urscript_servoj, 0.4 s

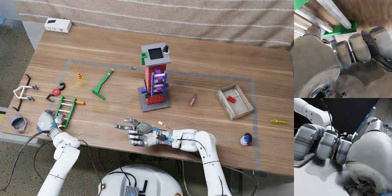R joints -48 -21 -16 -92 81 -73 20, 388 82 209, -14 72 68, 18 -66 73, 49, tips -54 -133 235, -51 -193 236, -20 -143 134, 1 -143 131, 21 -149 124. L joints 70 20 6 -110 7 60 42, 491 443 9, 56 0 -83, 1 100 1, 6, tips -59 157 215, -60 171 215, -32 149 122, -11 151 120, 9 156 112. Camera 32 -62 1116, 47 6 -88, 12 -99 0
servoj([-0.8349, -0.3735, -0.2789, -1.6051, 1.4183, -1.2704, 0.3501]) # right
rq_move(123) # right
set_thumb([-0.054, -0.133, 0.235]) # right
set_index([-0.051, -0.193, 0.236]) # right
set_middle([-0.020, -0.143, 0.134]) # right
set_ring([0.001, -0.143, 0.131]) # right
set_little([0.021, -0.149, 0.124]) # right
servoj([1.2175, 0.3428, 0.0971, -1.9269, 0.1249, 1.0491, 0.7263]) # left
rq_move(239) # left
set_thumb([-0.059, 0.157, 0.215]) # left
set_index([-0.060, 0.171, 0.215]) # left
set_middle([-0.032, 0.149, 0.122]) # left
set_ring([-0.011, 0.151, 0.120]) # left
set_little([0.009, 0.156, 0.112]) # left

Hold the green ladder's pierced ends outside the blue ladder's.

rq_move(114) # right
set_middle([-0.020, -0.142, 0.135]) # right
servoj([1.2681, 0.4236, 0.0501, -2.0745, 0.0782, 1.0995, 0.6156]) # left
rq_move(255) # left
